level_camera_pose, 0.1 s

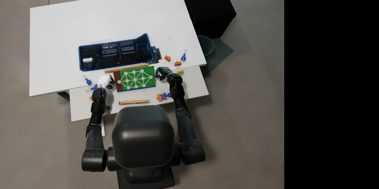R 96 1098 498, -58 81 -7, -16 -3 99, 12, tips -33 91 166, -35 130 176, -33 94 115, -52 95 113, -70 99 108. L -211 1110 457, 47 86 21, -20 -13 97, 7, tips 4 95 162, 5 129 172, 14 99 112, 32 102 111, 50 107 111. Camera 1151, -1 95 31, 100 1 0
R524774374442581493484497599012t500500500i500500500m500500500r500500500l500500500 L447778364547586521480487597007t500500500i500500500m500500500r500500500l500500500

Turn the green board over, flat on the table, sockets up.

R524775374443582493484498599000t500501500 L448777365547586521480487597000t500503499i500496497
